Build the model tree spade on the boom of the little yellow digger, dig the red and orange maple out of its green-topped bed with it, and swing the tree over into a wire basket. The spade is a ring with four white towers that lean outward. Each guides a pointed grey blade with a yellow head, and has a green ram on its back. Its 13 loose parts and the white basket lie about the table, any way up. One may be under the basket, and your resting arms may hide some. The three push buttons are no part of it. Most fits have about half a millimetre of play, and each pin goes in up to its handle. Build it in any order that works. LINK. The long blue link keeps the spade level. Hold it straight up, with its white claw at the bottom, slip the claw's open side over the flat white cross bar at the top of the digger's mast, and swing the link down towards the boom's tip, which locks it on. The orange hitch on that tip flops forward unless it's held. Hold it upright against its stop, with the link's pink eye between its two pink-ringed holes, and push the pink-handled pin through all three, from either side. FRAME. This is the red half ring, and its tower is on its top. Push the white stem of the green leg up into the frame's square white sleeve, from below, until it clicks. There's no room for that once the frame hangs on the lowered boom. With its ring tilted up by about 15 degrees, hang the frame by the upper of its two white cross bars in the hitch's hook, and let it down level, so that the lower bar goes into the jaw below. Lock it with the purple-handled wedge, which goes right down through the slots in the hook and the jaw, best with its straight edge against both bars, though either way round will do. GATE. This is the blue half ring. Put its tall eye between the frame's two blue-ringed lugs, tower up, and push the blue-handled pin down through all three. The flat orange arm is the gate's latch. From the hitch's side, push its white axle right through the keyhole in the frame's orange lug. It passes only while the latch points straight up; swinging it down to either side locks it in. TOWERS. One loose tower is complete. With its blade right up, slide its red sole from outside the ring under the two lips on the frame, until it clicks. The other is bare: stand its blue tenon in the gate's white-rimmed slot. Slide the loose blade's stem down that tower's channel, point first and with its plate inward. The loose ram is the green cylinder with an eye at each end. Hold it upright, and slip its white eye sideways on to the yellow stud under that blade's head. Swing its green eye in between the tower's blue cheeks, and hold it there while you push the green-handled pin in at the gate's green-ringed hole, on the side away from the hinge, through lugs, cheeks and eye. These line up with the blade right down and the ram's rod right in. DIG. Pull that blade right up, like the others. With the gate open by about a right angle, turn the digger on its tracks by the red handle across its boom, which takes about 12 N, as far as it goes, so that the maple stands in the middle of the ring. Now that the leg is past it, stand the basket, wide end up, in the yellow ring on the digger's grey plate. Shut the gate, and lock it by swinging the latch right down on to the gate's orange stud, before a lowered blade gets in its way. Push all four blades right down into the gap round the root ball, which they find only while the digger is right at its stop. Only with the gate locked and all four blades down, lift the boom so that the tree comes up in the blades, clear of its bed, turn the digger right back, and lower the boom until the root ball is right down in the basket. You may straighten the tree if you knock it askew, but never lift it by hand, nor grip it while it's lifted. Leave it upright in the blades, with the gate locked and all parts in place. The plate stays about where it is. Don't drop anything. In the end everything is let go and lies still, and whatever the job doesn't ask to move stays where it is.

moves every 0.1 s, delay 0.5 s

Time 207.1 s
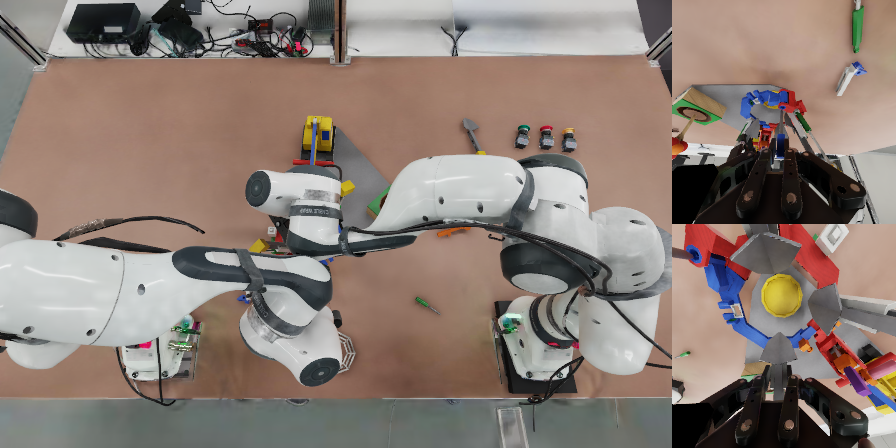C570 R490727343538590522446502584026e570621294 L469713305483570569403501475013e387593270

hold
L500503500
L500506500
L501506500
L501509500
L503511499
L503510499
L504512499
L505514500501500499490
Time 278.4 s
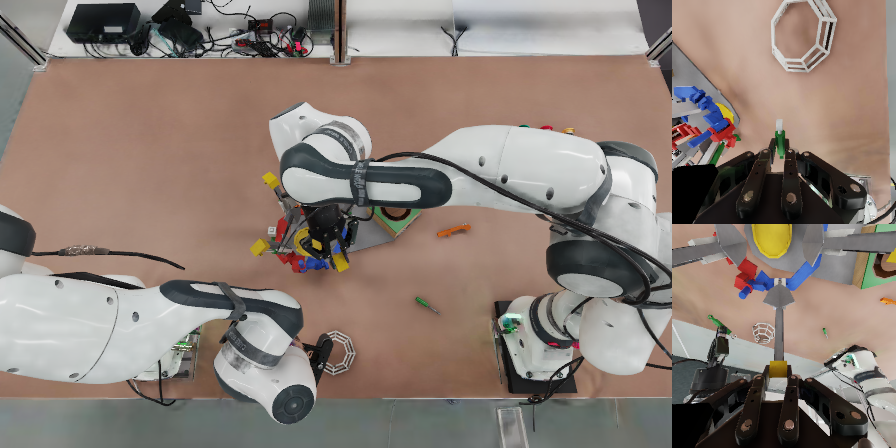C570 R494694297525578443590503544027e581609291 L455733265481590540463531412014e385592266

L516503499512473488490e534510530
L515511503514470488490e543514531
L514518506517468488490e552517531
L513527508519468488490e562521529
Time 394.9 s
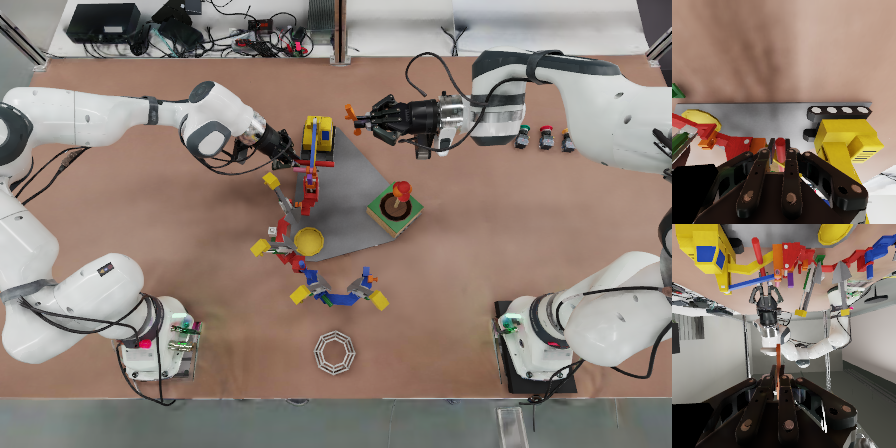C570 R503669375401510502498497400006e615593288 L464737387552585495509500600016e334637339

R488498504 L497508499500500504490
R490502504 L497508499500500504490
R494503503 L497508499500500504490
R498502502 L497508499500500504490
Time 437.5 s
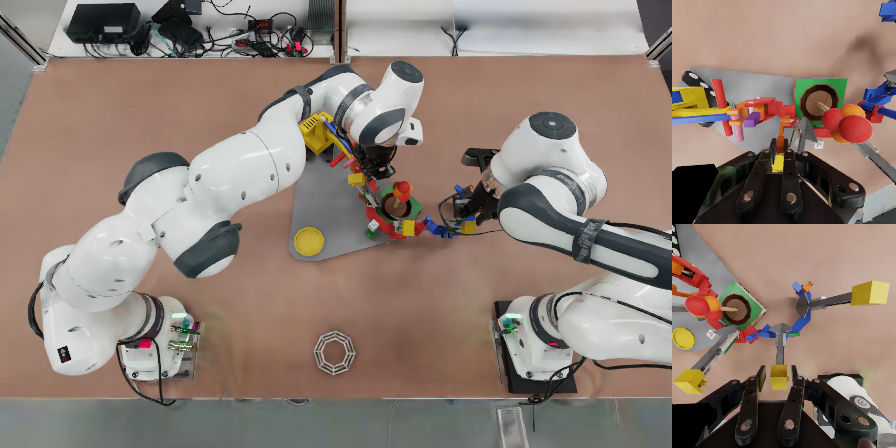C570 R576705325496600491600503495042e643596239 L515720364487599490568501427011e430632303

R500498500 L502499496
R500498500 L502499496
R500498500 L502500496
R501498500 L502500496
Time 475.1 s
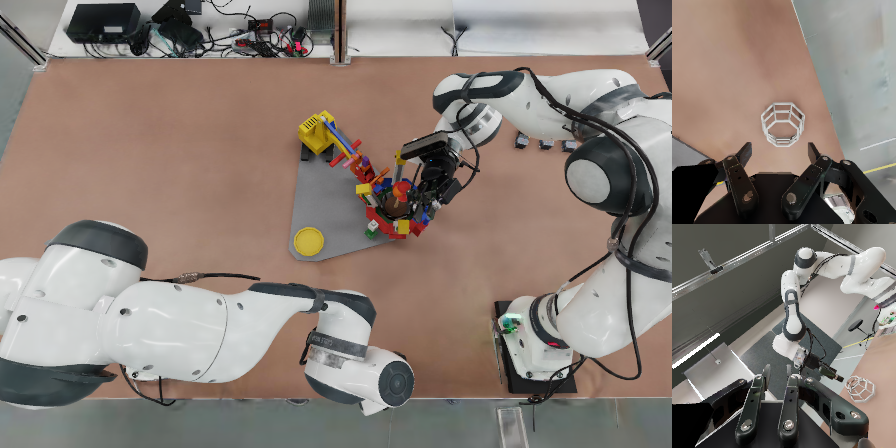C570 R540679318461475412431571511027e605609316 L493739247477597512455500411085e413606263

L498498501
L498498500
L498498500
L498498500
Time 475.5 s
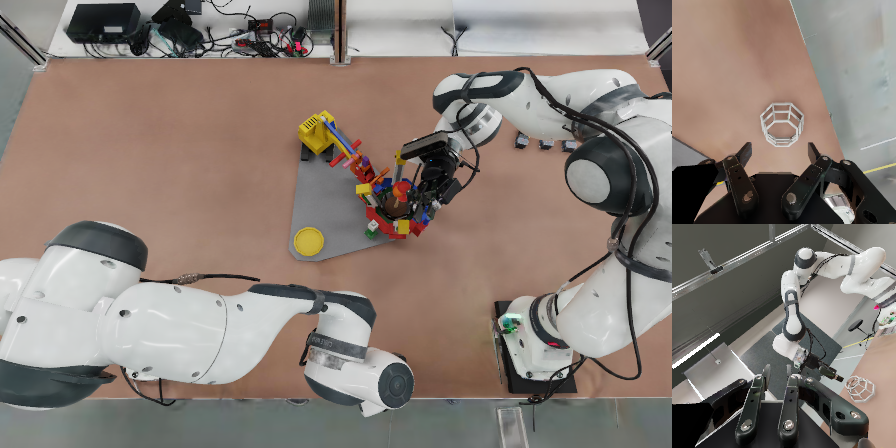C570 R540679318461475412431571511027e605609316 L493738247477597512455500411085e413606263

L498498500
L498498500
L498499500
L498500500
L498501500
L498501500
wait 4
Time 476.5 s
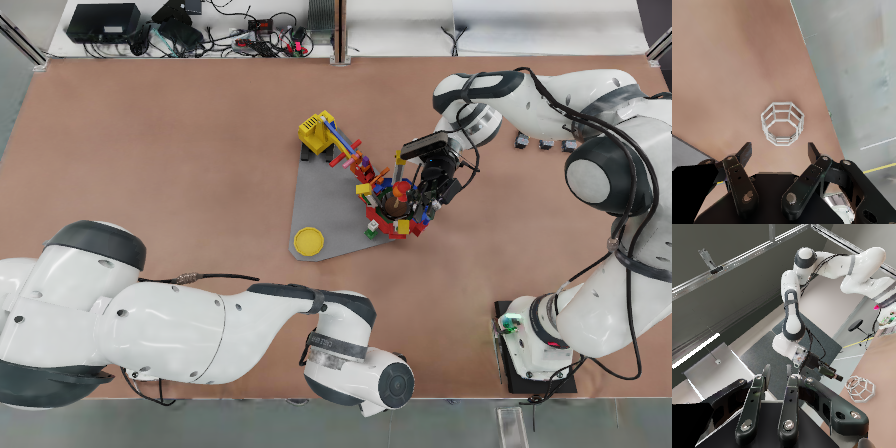C570 R540679318461475412431571511027e605609316 L493738247477597512455500411085e413606263

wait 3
L499507501
L498515501
L496523502
L497528502
L499526502
L501526503
L503524503
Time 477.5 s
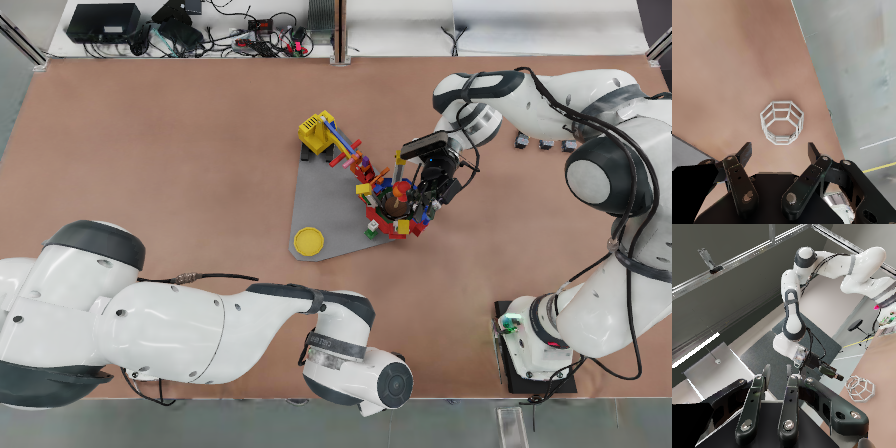C570 R540679318461475411431571511027e605609315 L491739247477596512455500411085e413606263

L504522504
L504521504
L505517503
L505516503
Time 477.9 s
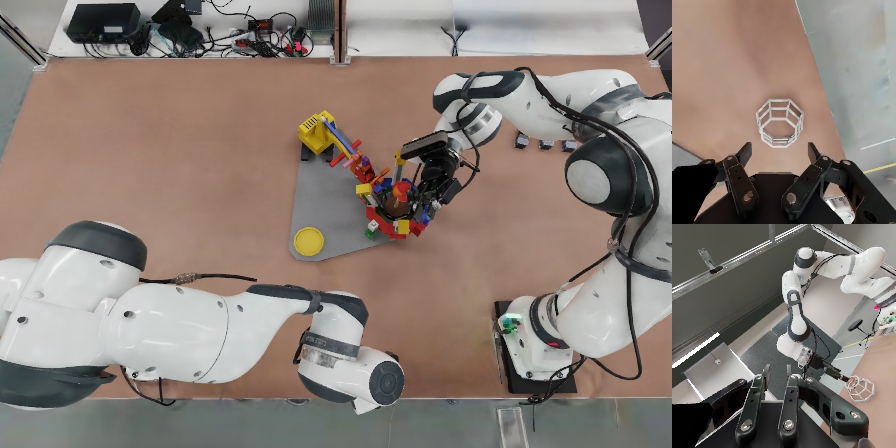C570 R540679318461475411431571511027e605609315 L489744248477597512455500411085e413606263

L505516503
L505517503
L505517504
L505515504
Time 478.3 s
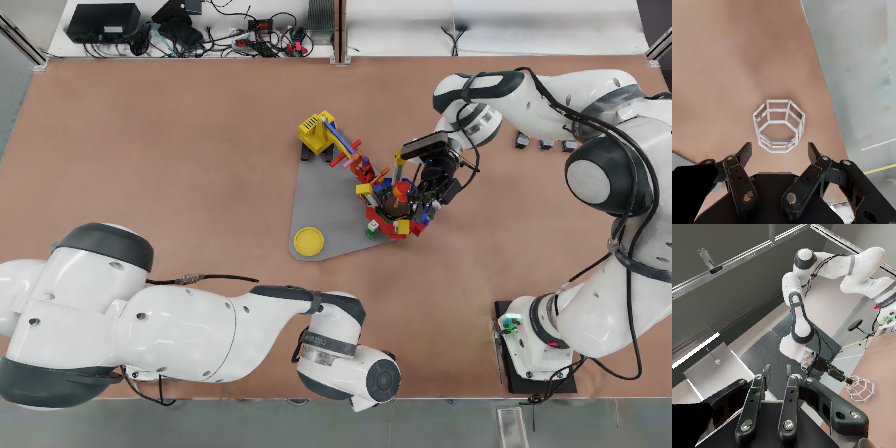C570 R540679318460476411431571511027e605609315 L488748248476597511456500410085e415607262

L506512504
L506510503
L506508503
L506508503
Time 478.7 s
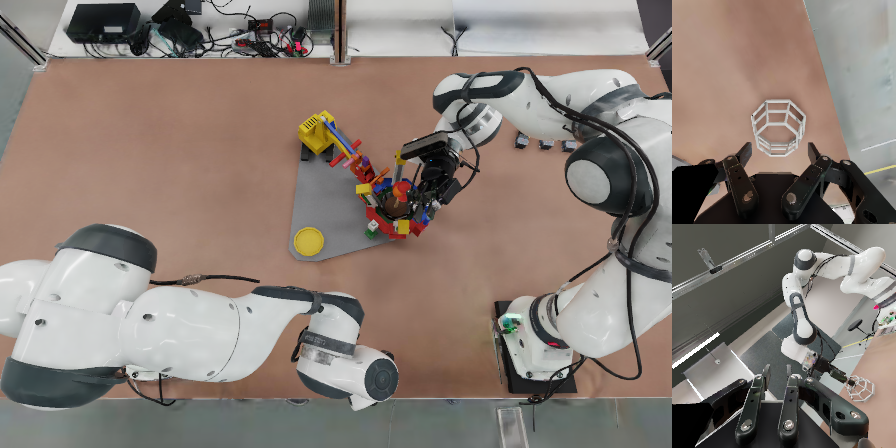C570 R540679318460476411431571511027e605609315 L488750248477597511456500410085e416608262

L506508503
L506508503
L505506503
L505504503
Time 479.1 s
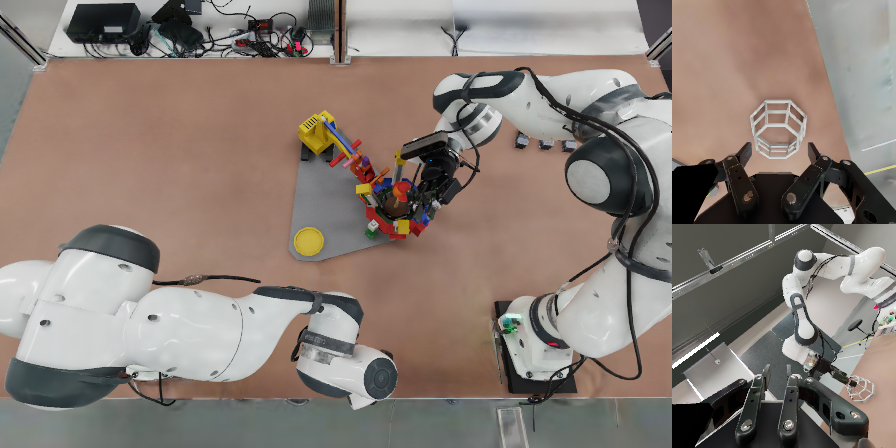C570 R540679318460476411431571511027e605609315 L487751248476597511456500410085e416609262

L505501502
L504499502
L503498501
L501498500
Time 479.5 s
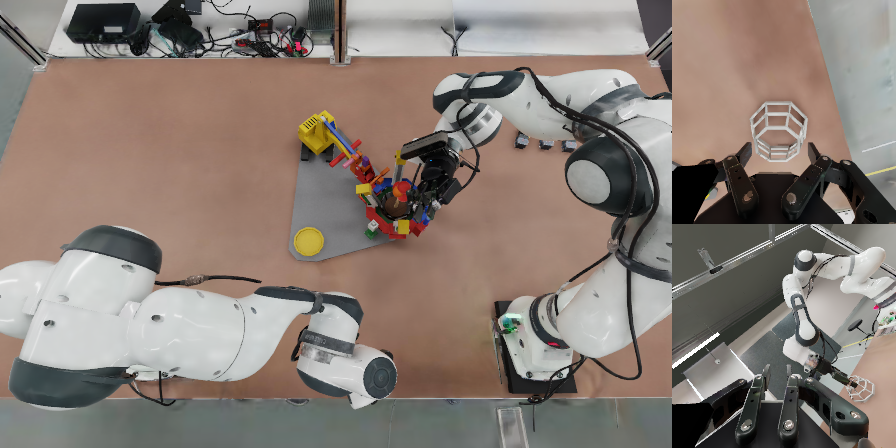C570 R540679318460476411431571511027e605609315 L488753248477597511456500410085e417609262

hold
L498499499
L497499499
L497499499
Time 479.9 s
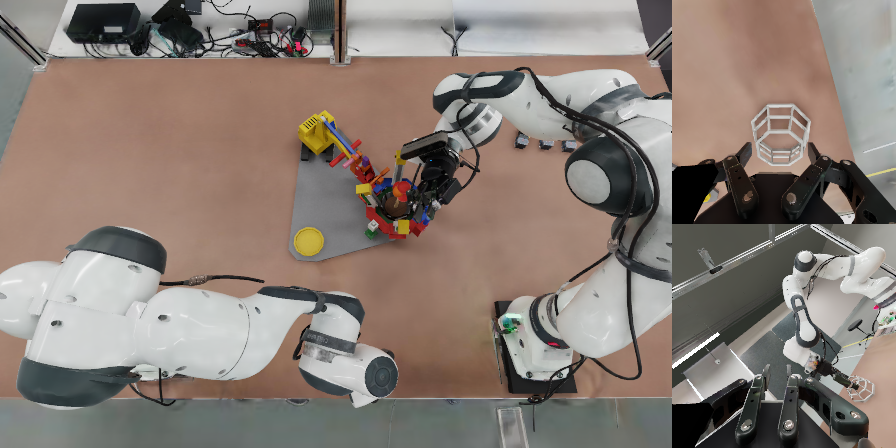C570 R540679318460476411431571511027e605609315 L489753249478597512455500411085e418610262

L497499499
L498499499
hold
hold
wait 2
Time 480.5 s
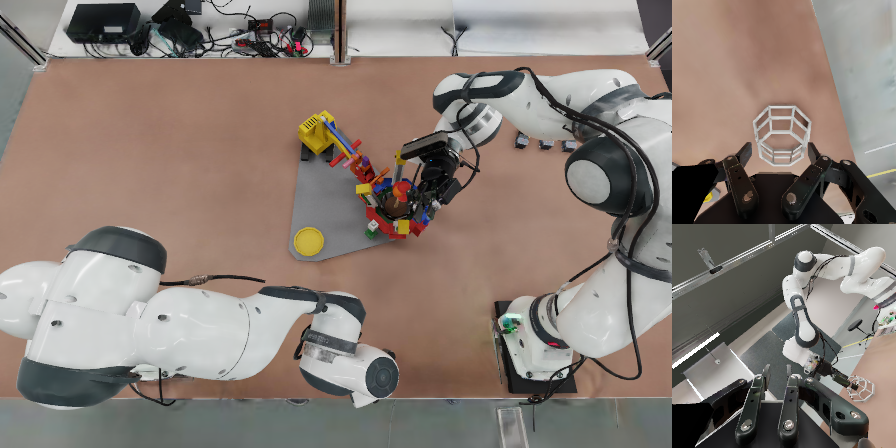C570 R540679318460476411431571511027e605609315 L489753249477597512455501411085e418610262

hold
L500499501500500500460
L500499501500500500460
L500499500500500500460
L500498500500500500460
L499498500500500500460
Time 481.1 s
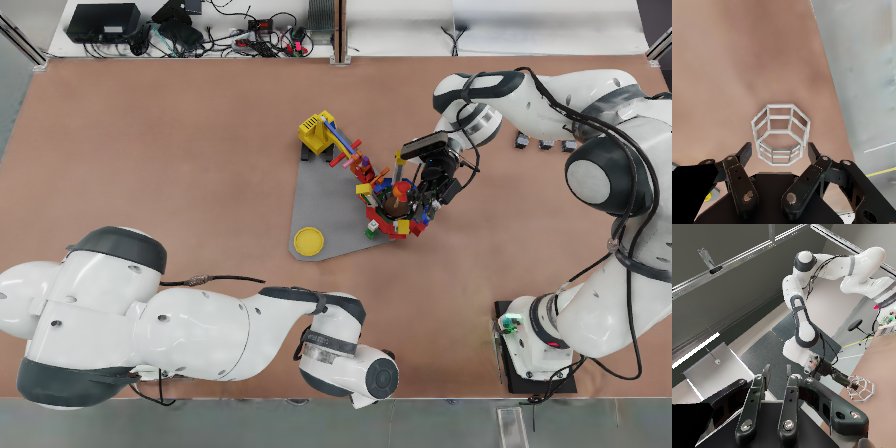C570 R540679318460476411431571511027e605609315 L489753249477597512455501411085e418610262

L499498500500500500460
L499498500
L499498500
L499498500
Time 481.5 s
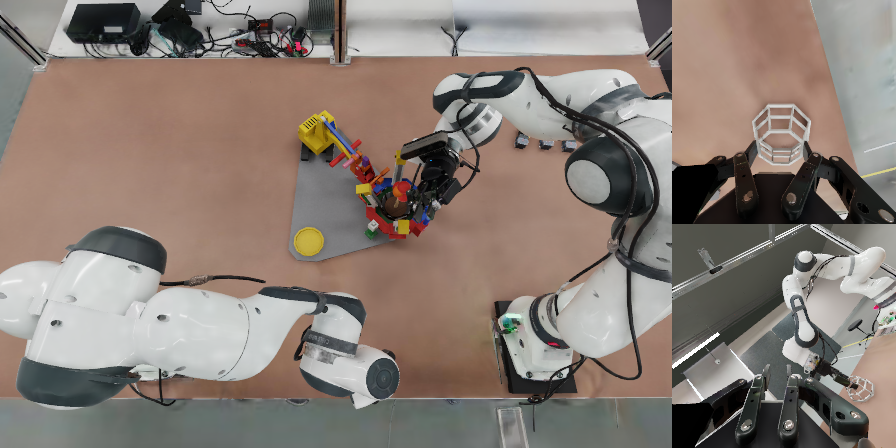C570 R540679318460476411431571511027e605609315 L489753249477597512455501411069e418610262

L499498500
L499490500
L499481500
L500468501499498499490
L501458502498496498490
L502452507495487494490
L503449511492479490490
L504445519488469486490
L504442527485462483490
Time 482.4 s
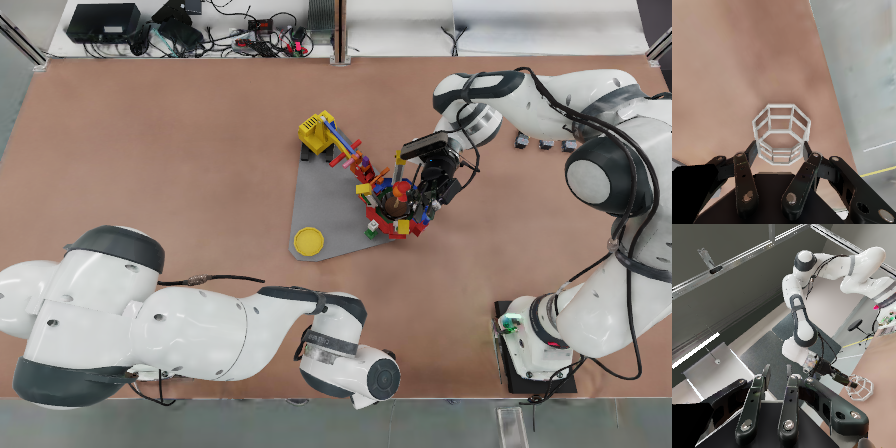C570 R540679318460476411431571511027e605609315 L489750249477596512455501411069e416608263

L508439535484458480490
L510438541484457479490
L512438543485456479490
L514439542485456478490
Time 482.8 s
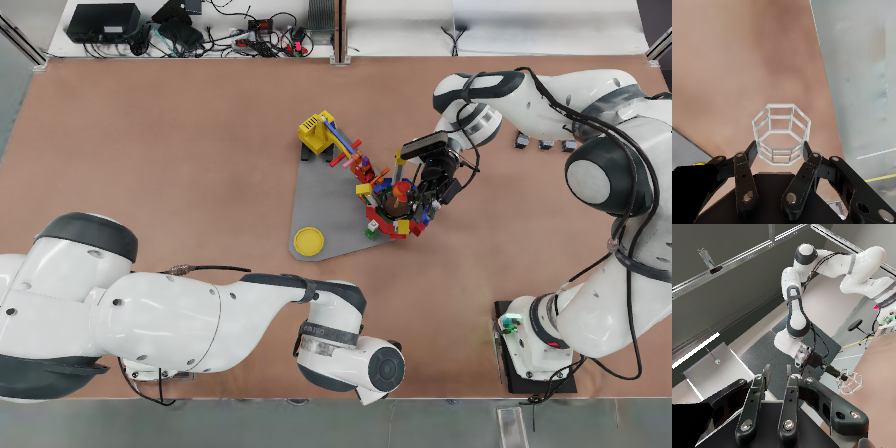C570 R540679318460476411431571511027e605609315 L492737252481598508466501406069e409603266

L516441542484455478490
L518442543484455478490
L519445545484455478490
L520447546485456479490
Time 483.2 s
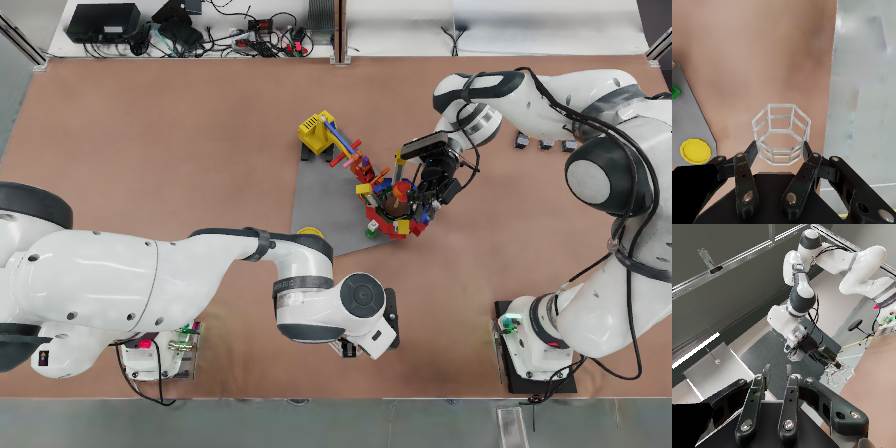C570 R540679318460476411431571511027e605609315 L498716265503599489510488401069e392595272

L521450545485456479490
L521453545484456479490
L521461542485457479490
L520468540485459480490
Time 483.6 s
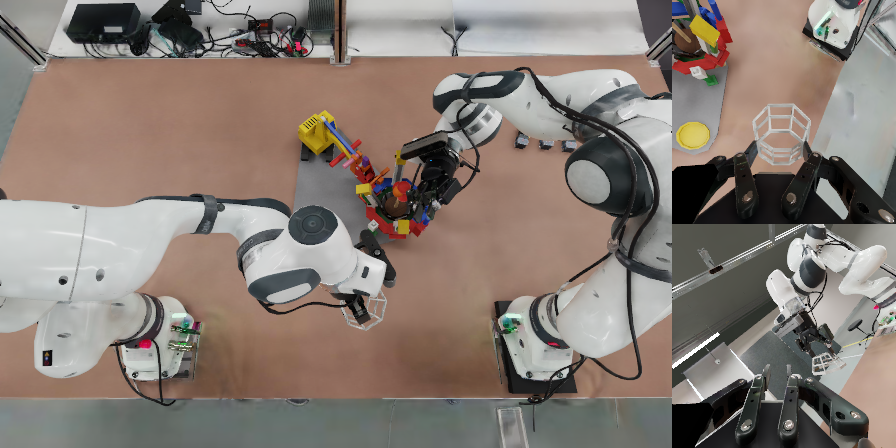C570 R540679318460476411431571511027e605609315 L505698279530594482547469417069e378591274

L517481533487464483490
L514490525489469485490
L511497516492476489490
L510503511494481491490
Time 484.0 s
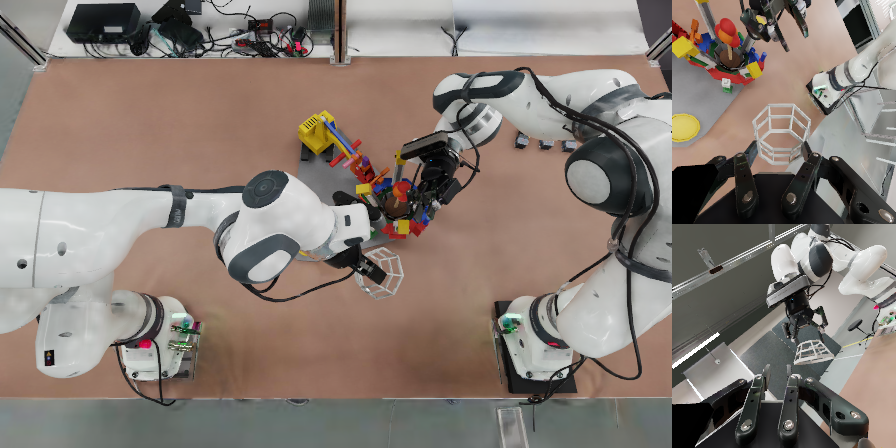C570 R540679318460476411431571511027e605609315 L512685291552584488567450445069e371590275

L508505508496487494490
L506506507497491497490
L503506507499494498490
L502504508499495498490
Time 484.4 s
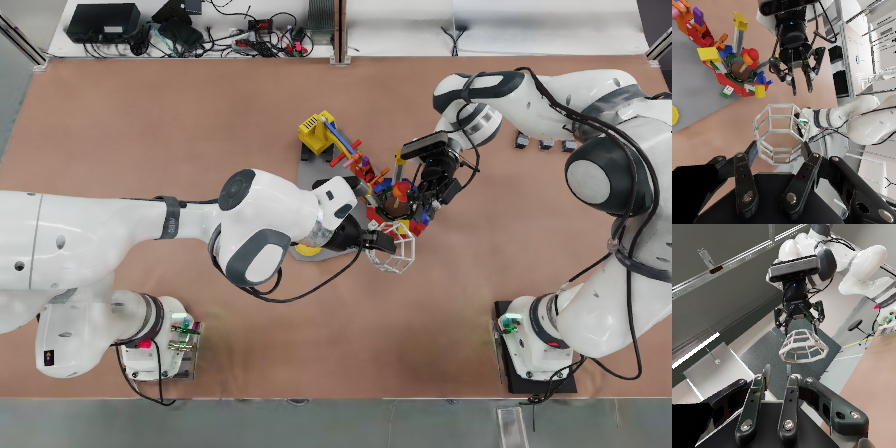C570 R540679318460476411431571511027e605609315 L518677300569573500571433478069e370590274

L502503508500496498490
L502503507500496499490
L502504505
L501504504
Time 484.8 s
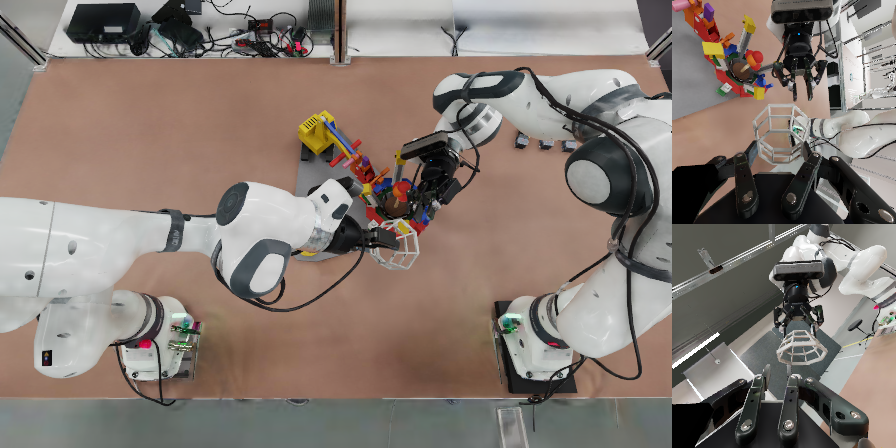C570 R540679318460476411431571511027e605609315 L519678300571570503570430487069e372590274

L501502502
hold
hold
hold
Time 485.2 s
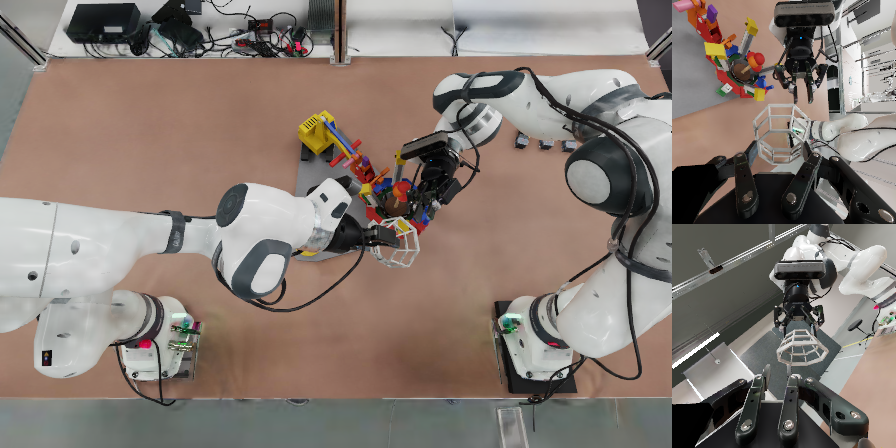C570 R540679318460476411431571511027e605609315 L519678302572570505570429489069e373590274

hold
hold
hold
hold
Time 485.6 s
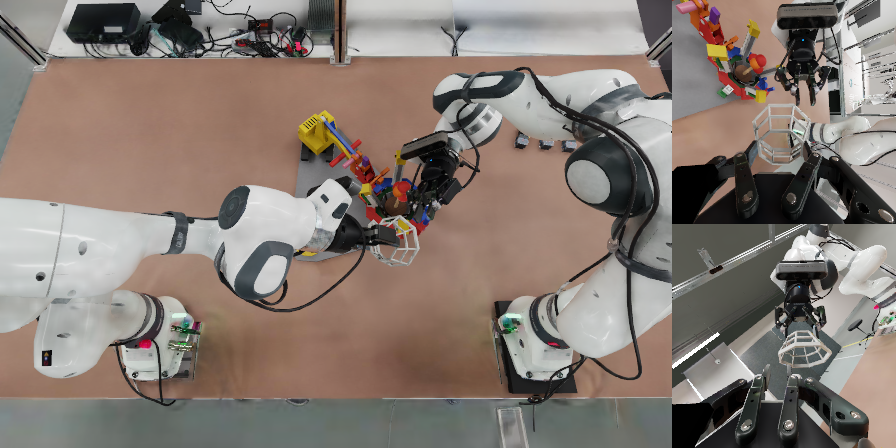C570 R540679318460476411431571511027e605609315 L519679302572570506570429489069e374590274

R497498494
R494495487
R491493479
R488491475
R489492479
R489491482
R489492487
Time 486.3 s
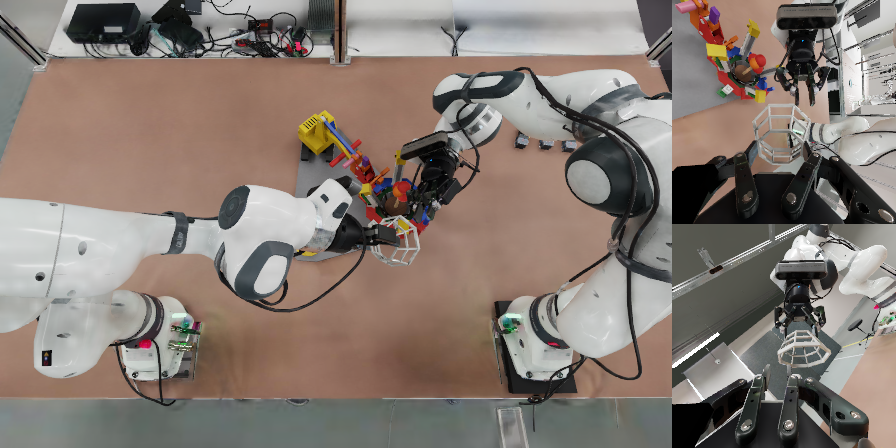C570 R540679317461476411431571511027e605609315 L520678302572569506570429489069e374590274

R489492489499503500500
R489493491499503500500
R489494494499503500500
R489494495498503500500
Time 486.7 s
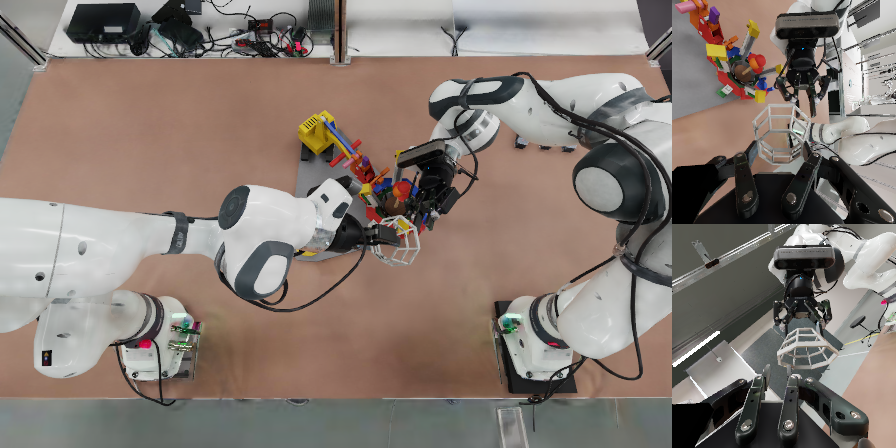C570 R538678310463477410431572510027e605606311 L520678302572569506570429489069e374590274

R489494495498503500500
R489493495498503500500
R489493495498503500500
R490494497498503500500
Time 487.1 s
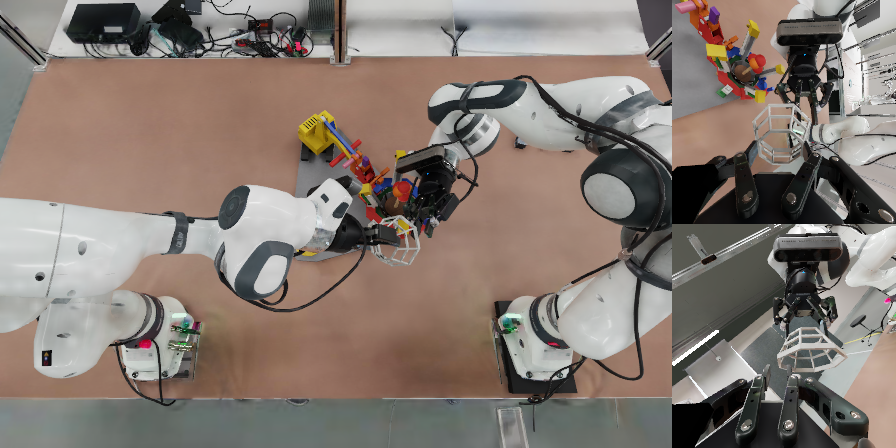C570 R537677306463478410431572511027e605604309 L520678302572569506570429489069e374590274

R491494499498503500500
R491495501498503500500
R491495502498503500500
R491495503498503500500
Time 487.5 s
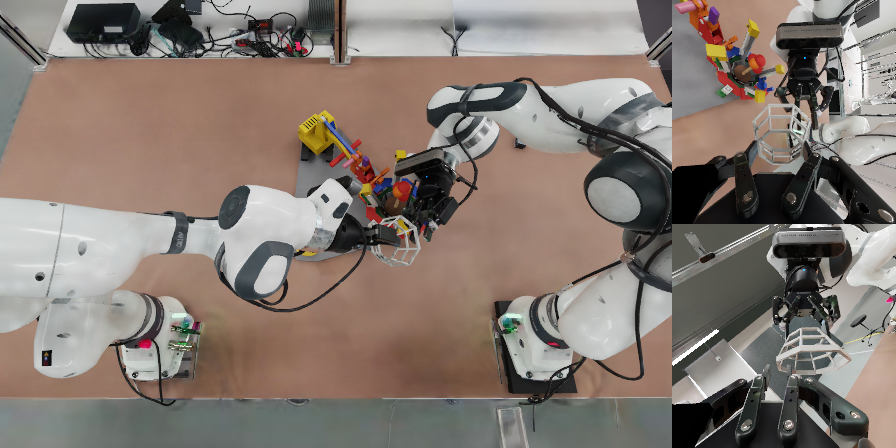C570 R536676304463478410431571510027e605604307 L520678302572569506570429489069e374590274

R491495503498503500500
R493496502498502500500
R496498501
R498499501
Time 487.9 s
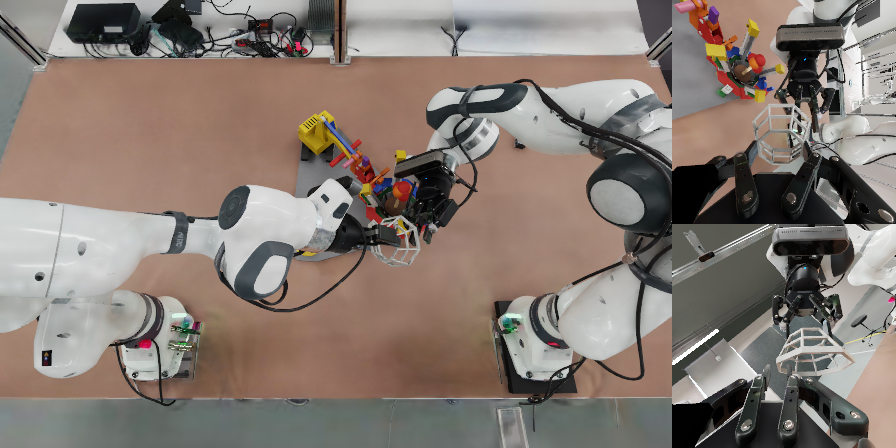C570 R536676303463478410431571510027e605603307 L520678302572569506570429489069e373590274

hold
hold
hold
hold
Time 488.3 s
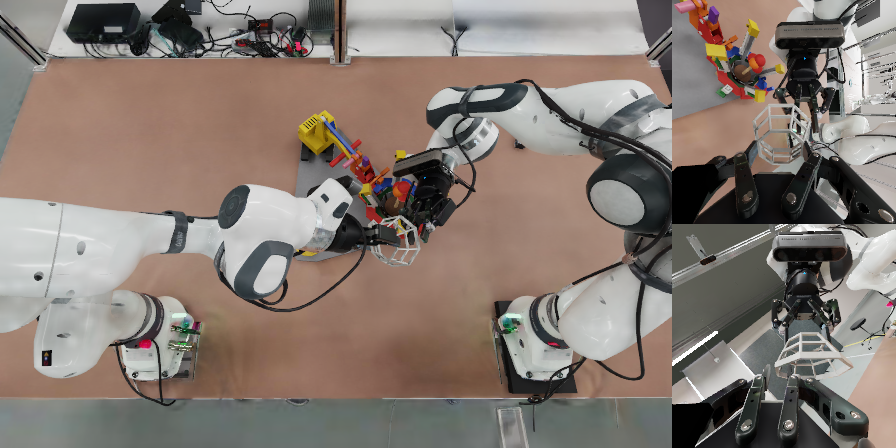C570 R534675304462476411430571511027e605603307 L520678302572570506570429489069e373590274

R502499501500500500486
R503498501500500500486
R503498501500500500473
R503498501500500500486
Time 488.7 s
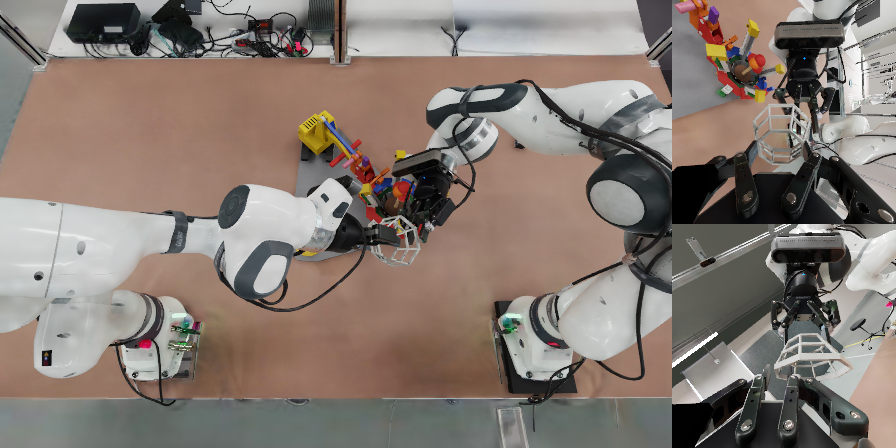C570 R534675304461476411431571511027e605603307 L520678302572570506570429489069e373590274

R502498500500500500487
R502499500
R502499500
R502499500
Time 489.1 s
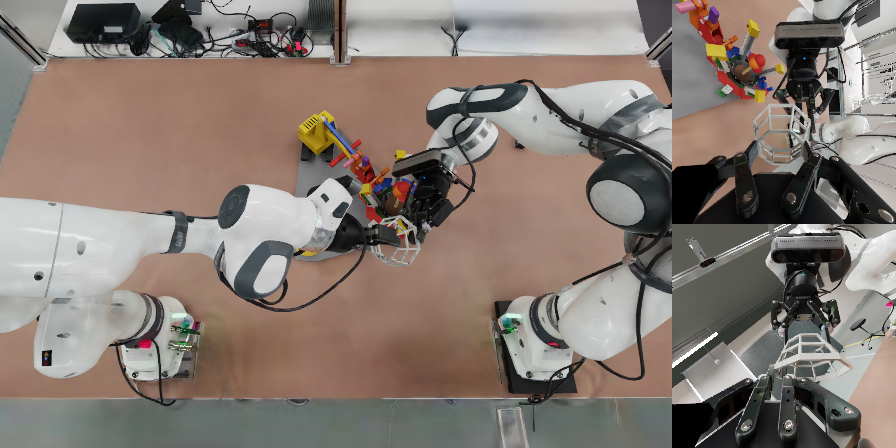C570 R534675304461476411431571511013e605603307 L520678302572570506570429489069e373590274

R502499500
hold
hold
hold
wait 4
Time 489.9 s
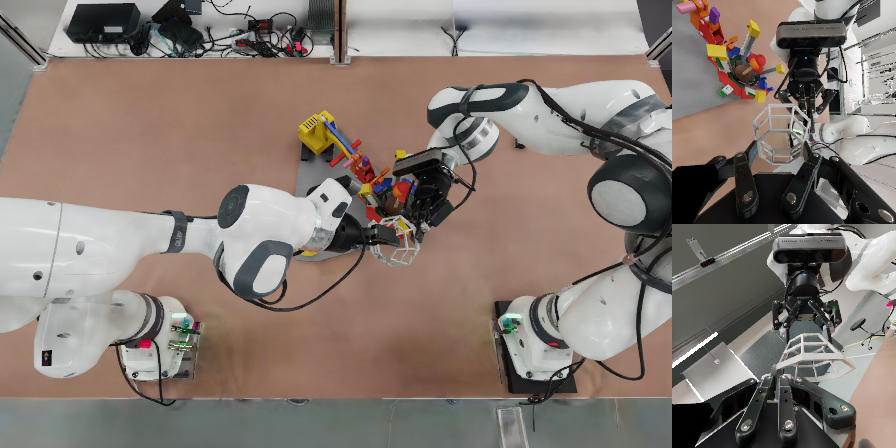C570 R534674304461476411431571511004e605603306 L519678302572570506570429489069e373590274

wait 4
L495496499500500500516
L489490499500500500516
L482483498500500500516
L474477497499500499510
L468477500497498499500
L465479503496496500500
L463487513491489500460
L464492521487483500460
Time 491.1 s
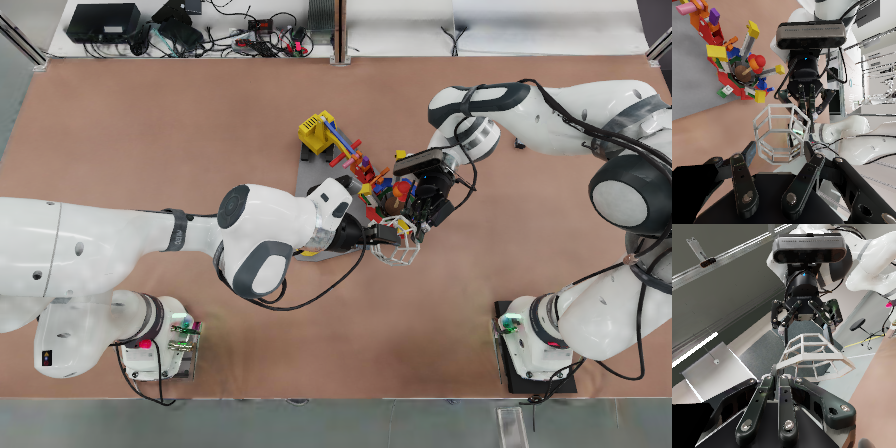C570 R534674304460476411431572511004e606603306 L519677303572570506570429489085e371590274

R498497496505497500496 L460497531482476500460
R498495493509496499496 L457500538478471500462
R497494491517493498496 L456504544476467499478
R495494489525491496496 L455506549475465498487
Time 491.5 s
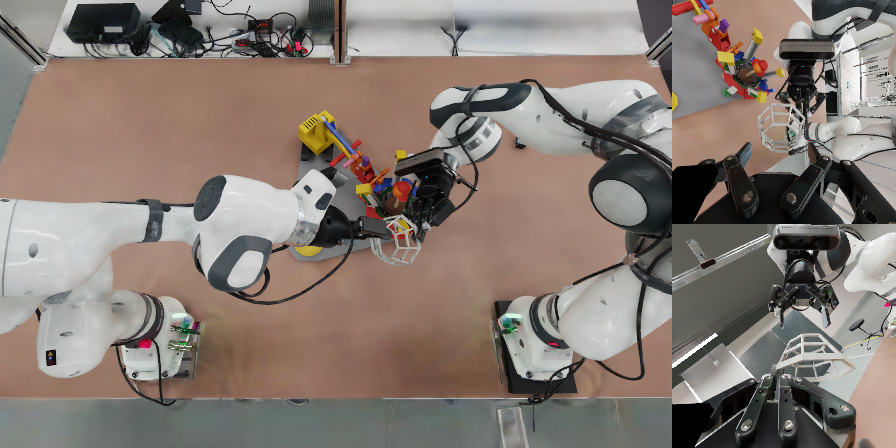C570 R535674304460476412431572511004e606603306 L511670304572569506569428495084e361590272

R491496491533488495496 L459514552474463498500
R487498494539486494496 L463521553474462497500
R483504500544484494496 L469531556474461496500
R480510506546483493496 L475539558475460495500
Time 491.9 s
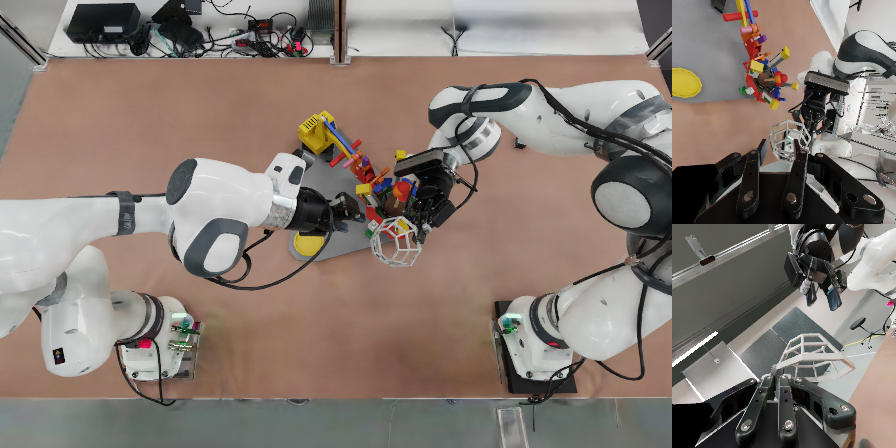C570 R535673302463480409431571512004e607601303 L500669315570571511566431529030e354591268

R476516512546483493496 L480545562475459495500
R474520516546483493496 L484551567476458495500
R471525520545483494496 L490556569477457495500
R470528523544482494496 L495558570477457494500
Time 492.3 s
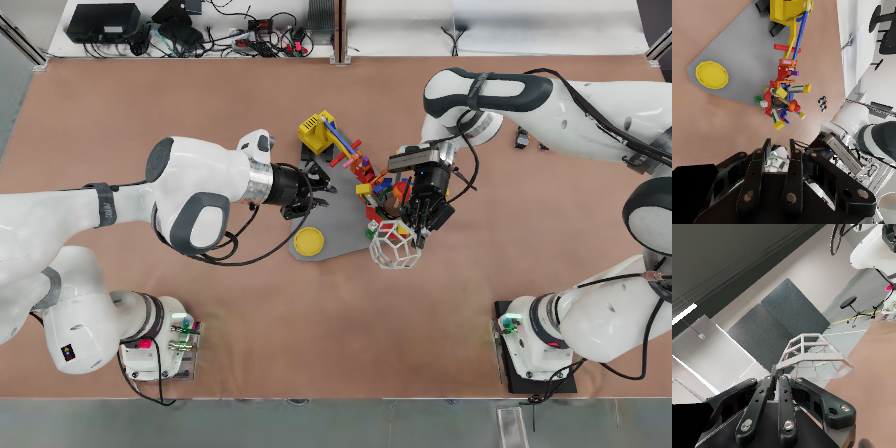C570 R533673300474508404432569525004e610597295 L489673330566573518549440564030e351591266

R468531525544483494496 L505563567479456494500
R466533526544483494496 L511567566480456494500
R463536527544483494496 L519569559482458494500
R462538527543483494496 L523570553484460494500
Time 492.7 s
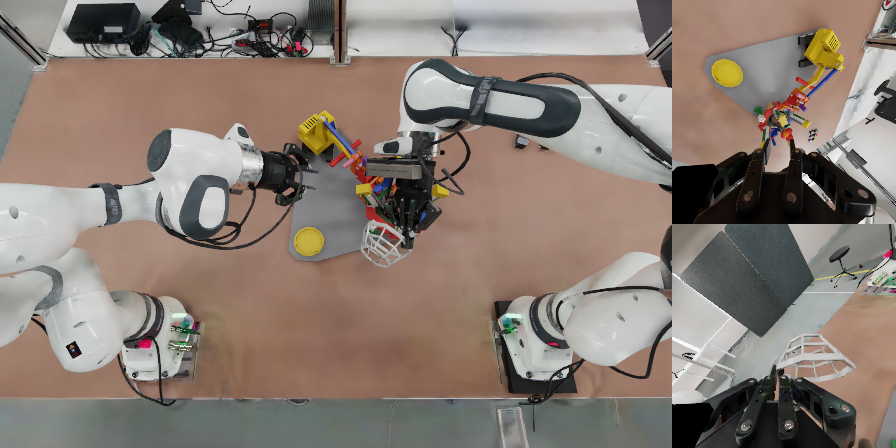C570 R528678302496559420430556545004e612593284 L479686349559576526510462592030e360591270

R458543527542483494496 L524564546487466495500
R454549528542483493496 L523557539490470496500
R450559528541483493496 L518544530493476497500
R446566527541483493496 L514533524495481498500e543523515
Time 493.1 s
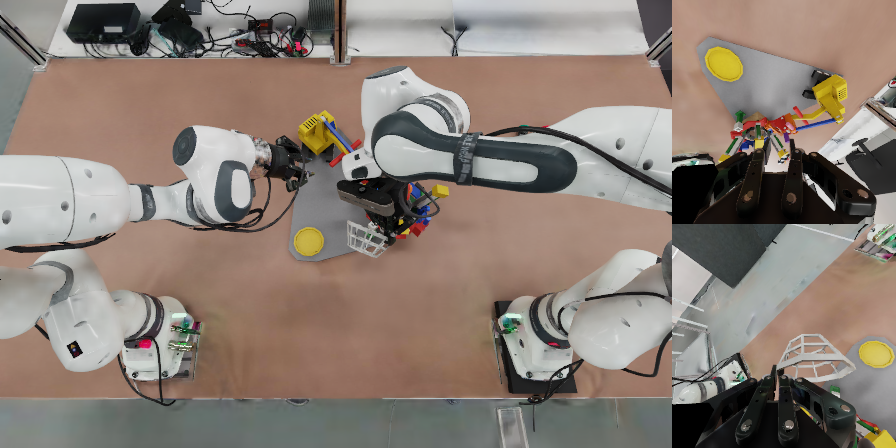C570 R520687309514589457425538554004e609593280 L477703365551580532467484593030e377592280

R442573525538484493496 L509521515497487499500
R440576524536485494496 L505512510499492499500
R440575521531487495496 L503506505500496500500
R443573519526489496496 L501505504
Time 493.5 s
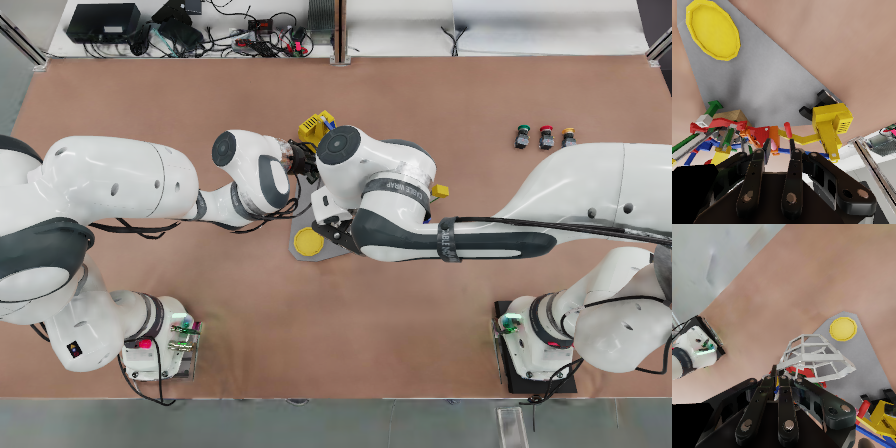C570 R511698317525597507417518552004e602595279 L483719376544582536441497581030e395598290

R452564516519493496496 L500505504
R460556514515495497496 L500506503
R471544511510498498496 L501506502
R481536509507499498496e471534505 L501506502
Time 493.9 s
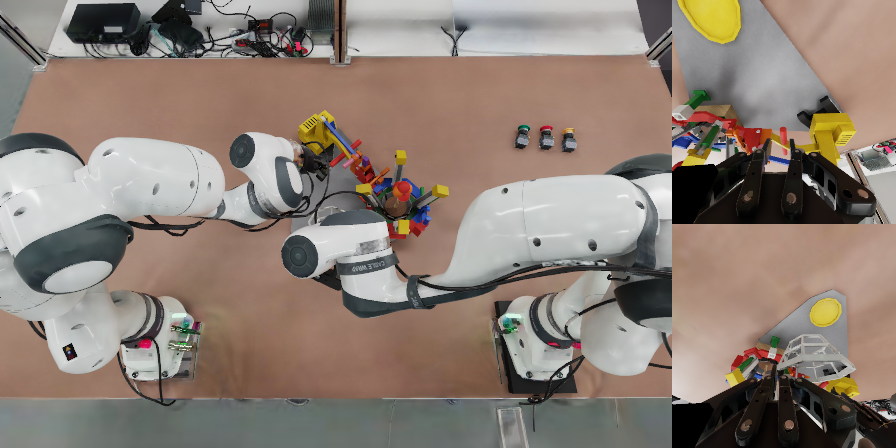C570 R497716324526583549409504542004e586604280 L485723379542583537434500575030e402602293

R488530507504500498496e479527506 L501505502
R493527505 L500503502
R495527503
R496527503 L499498501
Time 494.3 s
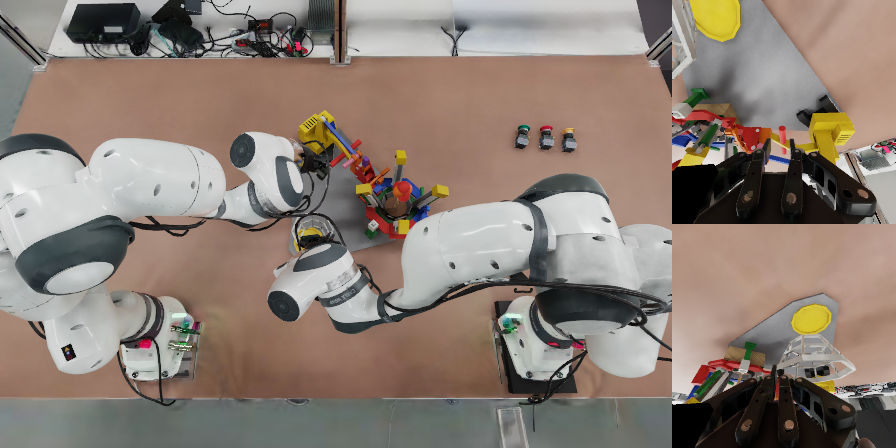C570 R486734327524573564406500535004e571616281 L485723380542583538433500574030e403602293

R496523502 L499497500
R496518502 L499498500
R495514502 L499498499
R495511502 L499498499
